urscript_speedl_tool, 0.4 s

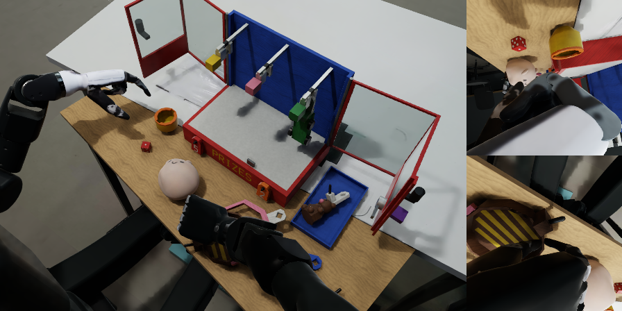R -68 800 323, 4 98 22, -97 -1 25, 2, tips -22 112 161, -22 137 177, -27 98 112, -47 103 114, -63 103 107. L -232 721 604, 74 43 -51, 62 -15 77, 66, tips 48 96 159, 49 182 162, 42 111 102, 62 113 95, 78 117 89. Camera 821, 0 84 54, 100 0 0

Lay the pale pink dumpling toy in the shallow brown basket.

speedl(in_tool([-0.001, 0.000, -0.001, 0.02, -0.01, -0.02]), a=5) # right
rq_move(169) # right
set_thumb([-0.001, -0.007, 0.004]) # right
set_index([-0.003, 0.025, 0.008]) # right
set_middle([0.000, 0.000, 0.000]) # right
set_ring([0.000, 0.000, 0.000]) # right
set_little([0.000, 0.000, 0.000]) # right
speedl(in_tool([0.000, 0.000, 0.000, 0.00, 0.00, 0.00]), a=5) # left
rq_move(8) # left
set_thumb([0.000, 0.000, 0.000]) # left
set_index([0.000, 0.000, 0.000]) # left
set_middle([0.000, 0.000, 0.000]) # left
set_ring([0.000, 0.000, 0.000]) # left
set_little([0.000, 0.000, 0.000]) # left
